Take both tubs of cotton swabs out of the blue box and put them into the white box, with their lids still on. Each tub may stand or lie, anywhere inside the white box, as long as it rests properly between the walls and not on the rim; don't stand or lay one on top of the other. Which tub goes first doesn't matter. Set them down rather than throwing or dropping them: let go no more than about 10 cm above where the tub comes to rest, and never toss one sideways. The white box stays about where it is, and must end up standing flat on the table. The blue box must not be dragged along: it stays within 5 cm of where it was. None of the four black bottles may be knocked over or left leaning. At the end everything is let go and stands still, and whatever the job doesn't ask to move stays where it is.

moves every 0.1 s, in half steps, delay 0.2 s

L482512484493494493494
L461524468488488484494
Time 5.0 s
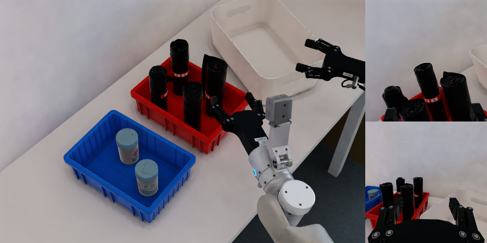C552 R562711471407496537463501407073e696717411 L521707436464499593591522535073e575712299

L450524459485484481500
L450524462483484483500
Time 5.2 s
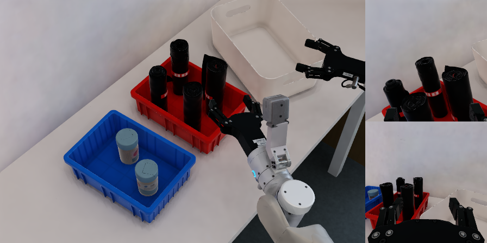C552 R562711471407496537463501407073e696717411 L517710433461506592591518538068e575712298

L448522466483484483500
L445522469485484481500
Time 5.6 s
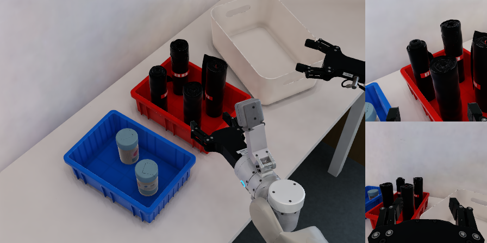C552 R562711471407496537463501407073e696717411 L507717425453524585588511546068e574712298

L438516487485484481500
L435514493485482481500
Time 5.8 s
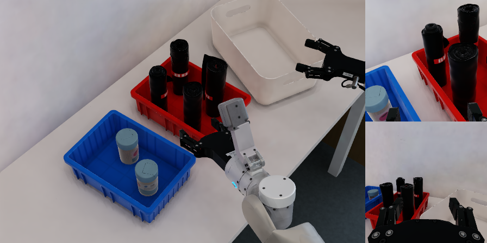C552 R562711471407496537463501407073e696717411 L501720423450533580586508550068e573711300

L434514500485482481500
L436514506485484481500
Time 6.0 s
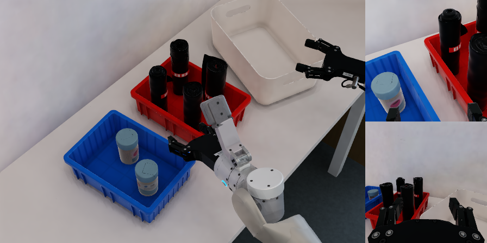C552 R562711471407496537463501407073e696717411 L494722422447541574583506555068e570710305

L460504505492492489500
L466504505493492490500
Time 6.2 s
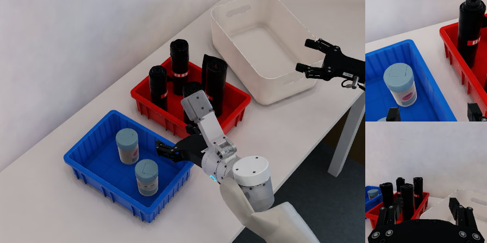C552 R562711471407496537463501407073e696717411 L488725422447549569580503560068e567709310

L463514505490490487500
L463510508492490489500
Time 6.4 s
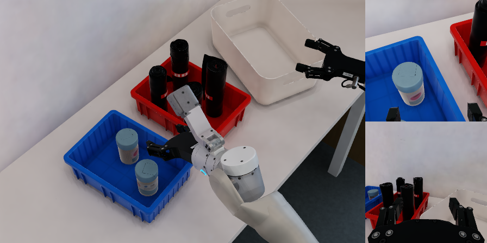C552 R562711471407496537463501407073e696717411 L485725422447553566579502562068e565707314

L477504505496494493500
L484506507499496496500
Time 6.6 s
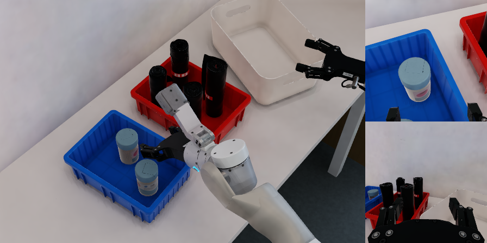C552 R562711471407496537463501407073e696717411 L481727422447558562576501565068e564706318

L484510507497496497500
L484510507496496496500
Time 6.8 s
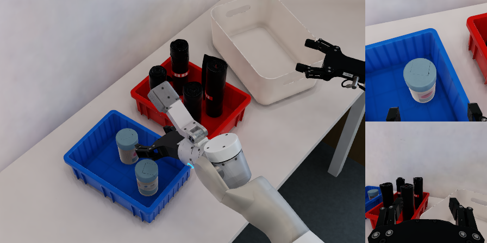C552 R562711471407496537463501407073e696717411 L479727423447559561575501566068e563705320

L487508507
L490508507497498497500
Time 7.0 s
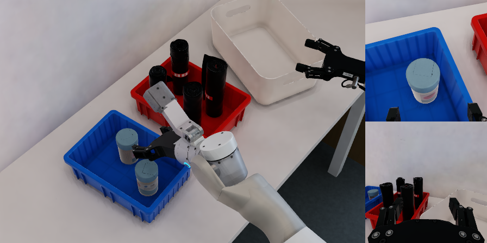C552 R562711471407496537463501407073e696717411 L478729423447561559574500567068e562704322

L491508505
L490506507497498497500
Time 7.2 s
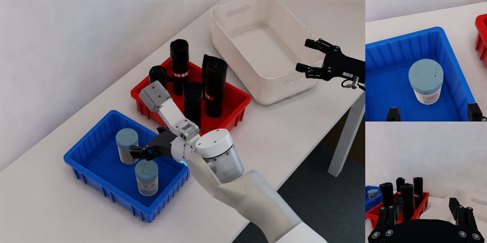C552 R562711471407496537463501407073e696717411 L476730423447562558574500567068e561703323

L491506505
L497502506
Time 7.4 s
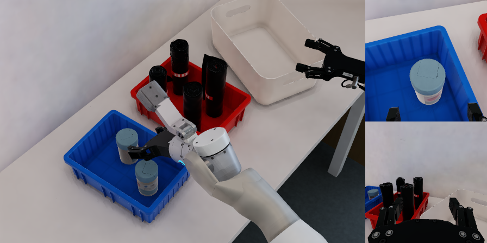C552 R562711471407496537463501407073e696717411 L475730424447563557573500568068e560702324

hold
hold
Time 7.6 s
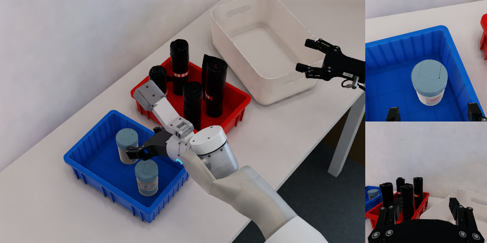C552 R562711471407496537463501407073e696717411 L475731424447563557573500568068e560701325

hold
hold
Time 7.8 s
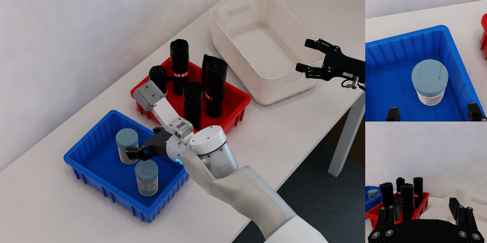C552 R562711471407496537463501407073e696717411 L475731424447563557573500568068e560701325

hold
hold
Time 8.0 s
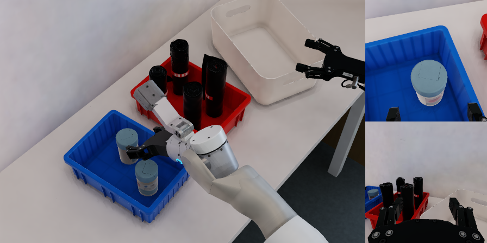C552 R562711471407496537463501407073e696717411 L475731424447563557573500568068e560701326

L483518514501500501493
L467536529503500503493
L478528518501500501495
L484524515
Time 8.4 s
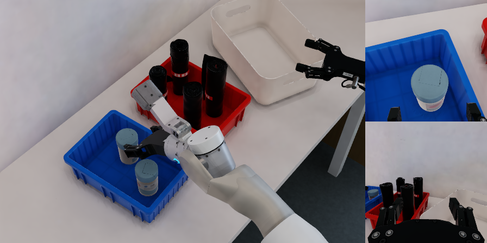C552 R562711471407496537463501407073e696717411 L471734427446561558573500568062e559700327

L478526521
L478530521501500501500
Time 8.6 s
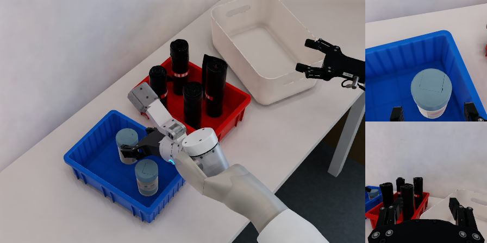C552 R562711471407496537463501407073e696717411 L470736429446561558573500568061e558698330

L488516511
L491516508
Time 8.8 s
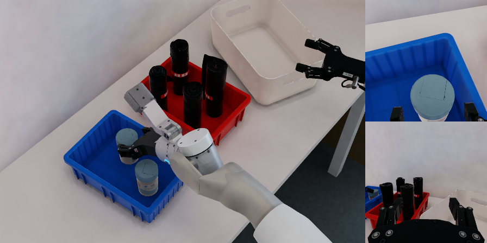C552 R562711471407496537463501407073e696717411 L467739431446560559573500568061e557697332

L491516511
L491516511
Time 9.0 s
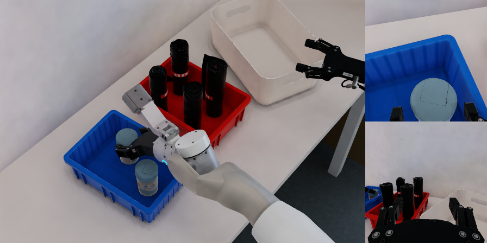C552 R562711471407496537463501407073e696717411 L466740432445560559573500568061e557695334

L491512508
L493510507
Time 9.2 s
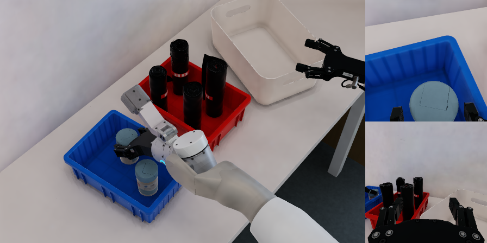C552 R562711471407496537463501407073e696717411 L466742433445560559573500568061e557694335

L493510507
L494510508
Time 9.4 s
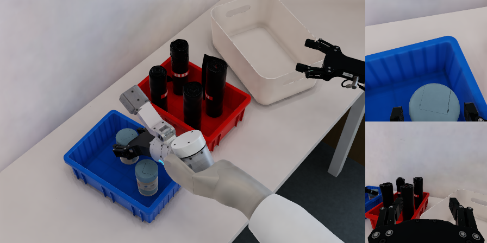C552 R562711471407496537463501407073e696717411 L465743434445560559573500568061e556692337

L494510506
L497506503499500499460
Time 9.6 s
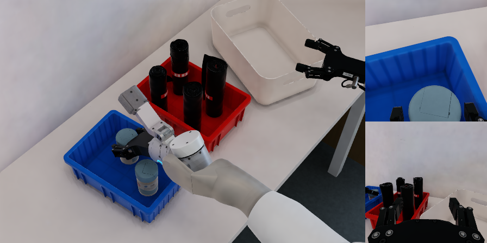C552 R562711471407496537463501407073e696717411 L464744435445560559573500568061e556691338

L499502501499500499460
L500498503500500500460
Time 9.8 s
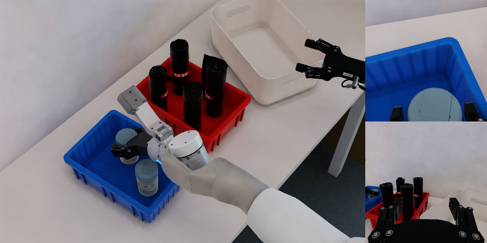C552 R562711471407496537463501407073e696717411 L464745435446560558573500568050e556690340

L501500501500500500460
L500500500500500500460
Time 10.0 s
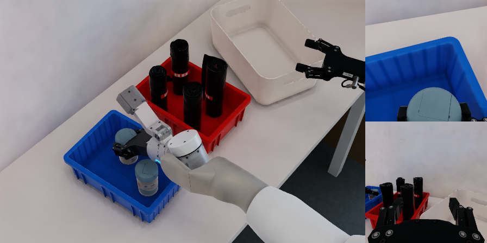C552 R562711471407496537463501407073e696717411 L464745435446561558573500568049e555690340

L500500500500500500460
hold
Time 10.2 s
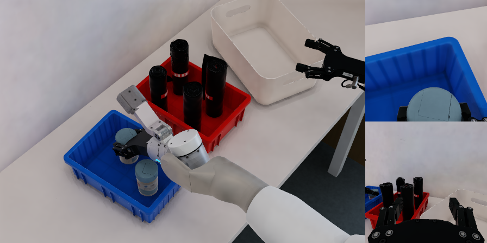C552 R562711471407496537463501407073e696717411 L464745435446560558573500568049e555690340

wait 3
R499502490 L506470497
R499502482499498499500 L511442495
R496502479 L507436496
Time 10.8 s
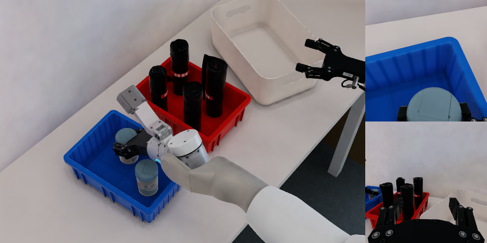C552 R562711470407496537463501407073e696717411 L465743435446562558573501568049e556691339

R496502479 L519444490503502500490
R498504474499498499500 L534444487502502496490
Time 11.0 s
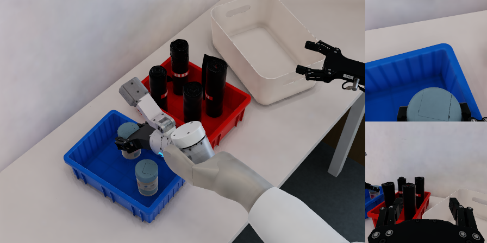C552 R562711468407497536464501407073e696717410 L466736435446561558573501568049e556692336

R499504479 L529454486
R498504477 L536460488503506494490
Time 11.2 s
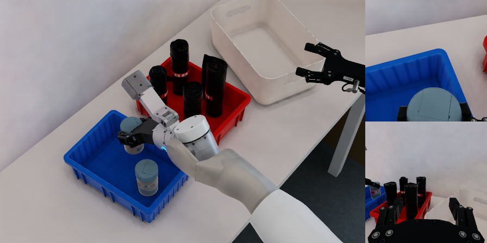C552 R561711466407498536464501407073e696717409 L469731434447562558574499567049e557694334

R496504473500498497500 L548466481500508489490
R496506467 L556468477500508489490
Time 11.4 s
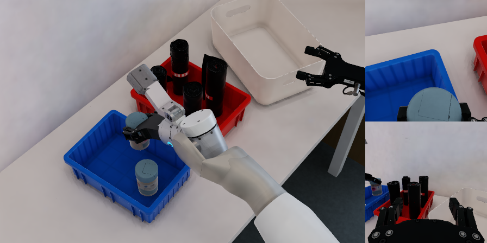C552 R561711464407498536464501407073e697717409 L473728433450563560575498566049e557696332

R496504470499496499500 L560472479502510490490
R496506467 L561480477502510490490
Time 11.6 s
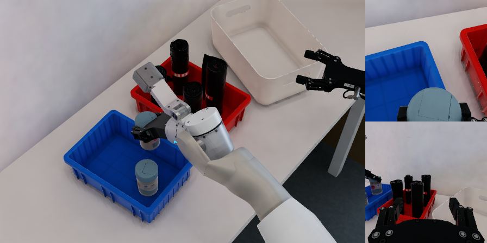C552 R561712461406499535465502406073e697717408 L479724431455565561577494563049e558698329

R496504467 L563482476500508489490
R496504467499498499500 L566486479500508489490e508516470
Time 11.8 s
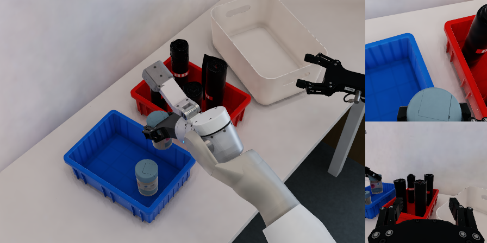C552 R561712458406499533467501406073e698717407 L486722429460566563579491560049e560701327

R495504469497496497500 L567486483502510490490e499510465
R495504469 L564488483497510491490
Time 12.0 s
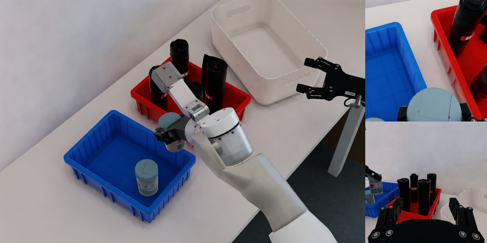C552 R560713455406500533467501406073e698718406 L493720427465568564580487558049e561702324

R495504469499498499500 L565486487497510491490
R492504469499496499500 L562484493497510491490
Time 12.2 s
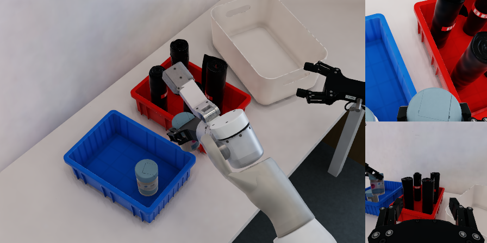C552 R560713452405501532468501405073e698718405 L501719426470569566582483555049e560702320

R489504471 L564484500497510491490
R488504473500498497500 L562480510499510493490
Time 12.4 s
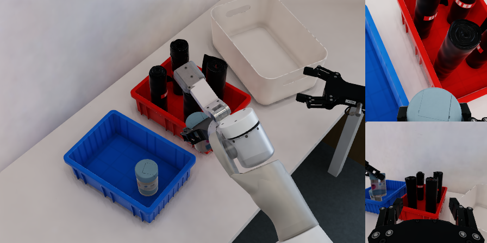C552 R559713449405501531469500405073e698718404 L508718425476571566583480552049e558701316

R485506473497496497500 L560478520500510492490
R482502478 L555478531499510490490e480478517
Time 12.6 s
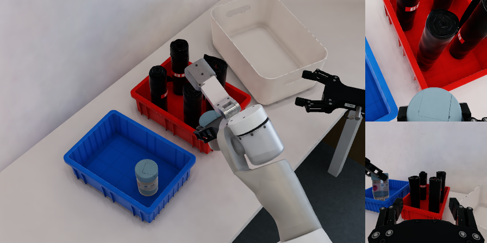C552 R558714447405503530470501405073e698718404 L514716426480572566584478549049e556700315

R479500481499498499500 L549476542499510490490e480474528
R475502488 L537476550499508490490
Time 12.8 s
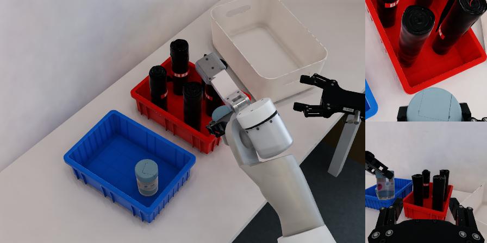C552 R556714444404503529471500404073e697718403 L521714430486573567585474546049e555698317

R472502494499496499500 L536478557499508490490
R470502498 L544478555500510489490e481466538
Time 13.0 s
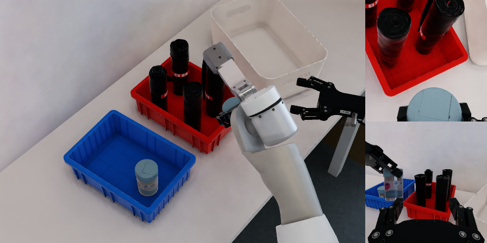C552 R554715443404504528472500404073e695719403 L525712434490574567585471544049e553696321

R470500498 L549480548500510489490e477462528
R482500495 L522490523499506496490
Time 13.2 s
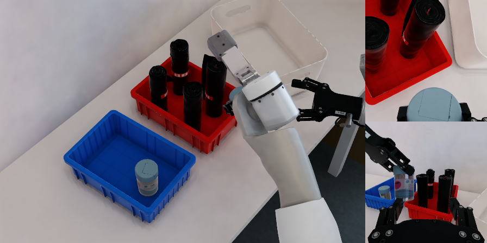C552 R551715443404505527473500404073e692719404 L530710440497574567585467540049e552693325

R493500498 L525492515499504496490
L539492512500506494490
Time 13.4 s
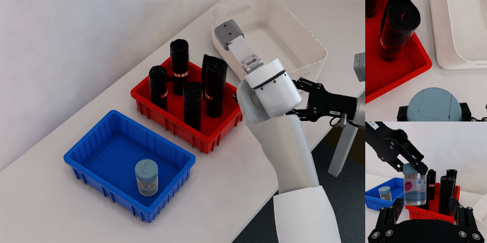C552 R549715442404505527473499404073e690719404 L533709443500574567586465539049e550691327

L545490515500508494490e479474495
L525494506e469464485
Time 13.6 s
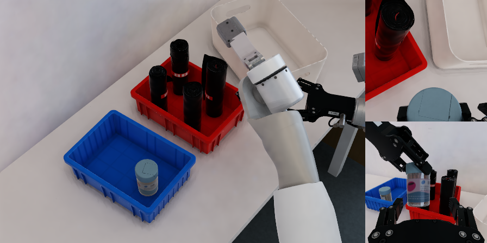C552 R549715443404505527473499404073e690719404 L537708444502574567585464537049e550690328

L510496496
L517496495500500500490
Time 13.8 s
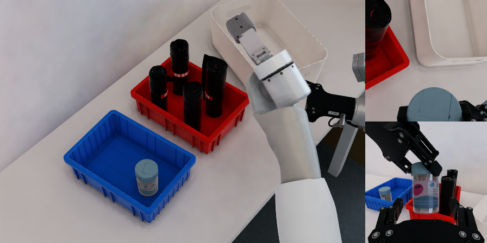C552 R549715443404505527473499404073e690719404 L540707446505574567585462536049e548688328

L523496498e483480486
L518500496e478474483
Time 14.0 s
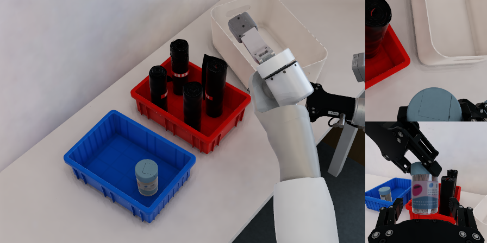C552 R549715443404505527473499404073e690719404 L542707445505574567586462536049e547686327

L510500493499502501490
L513498496
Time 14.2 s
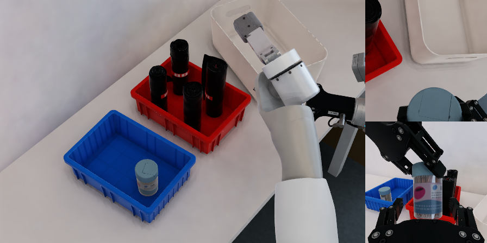C552 R549715443404505527473500404073e690719404 L544707445505574567585462536049e545684326

L513498496
L514498497e486480491
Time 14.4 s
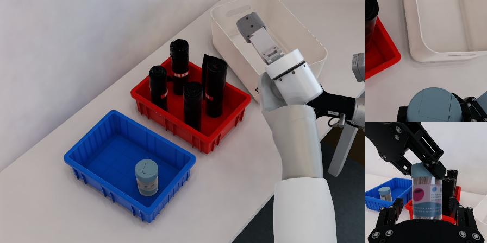C552 R549715443404505527473500404073e690719404 L545707445506574567586462535049e545684325

R500500500501498499460 L509500497e486480491
R500500500501498499460 L497498497
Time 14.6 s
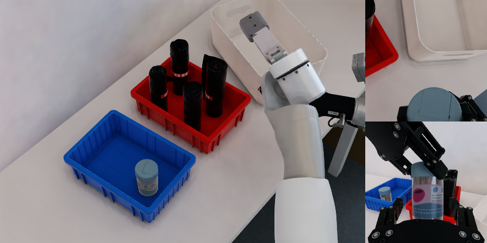C552 R549715443404505527473500404073e690719404 L547707445506574567585461535049e544682325

R500500500500500500460
R499500496500500500460
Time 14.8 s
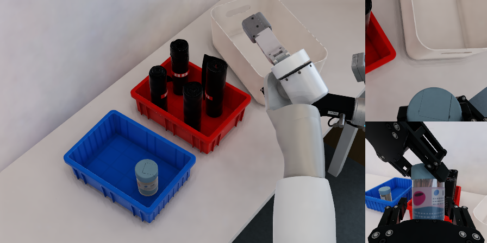C552 R549715443404505527473500404044e690719405 L547707445506574567586462535049e543681324

R499500496500500500460
R500500497500498500460
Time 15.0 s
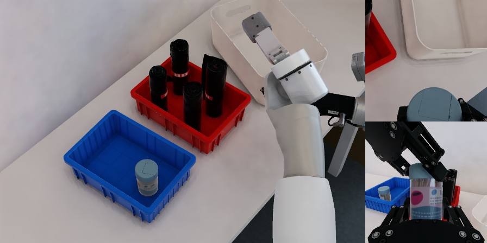C552 R549715443404505527473500404044e690719405 L547707445506574567586462535049e543681324

hold
hold
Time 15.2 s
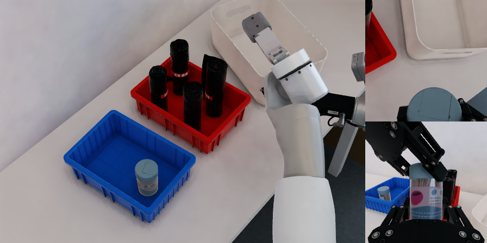C552 R549715443404505527473500404044e690719405 L547707445506574567586462535049e543681324

hold
hold
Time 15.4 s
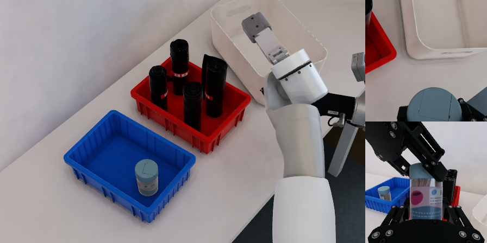C552 R549715443404505527473500404044e690719405 L547707444506574566586462535049e543681324

L500500500500500497519
L500500500500500497519
L500498500500500500516
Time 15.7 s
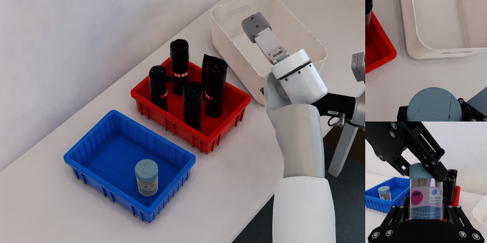C552 R549715443404505527473500404044e690719405 L547707444506574566585462535050e543681324

R503500506
R501500504
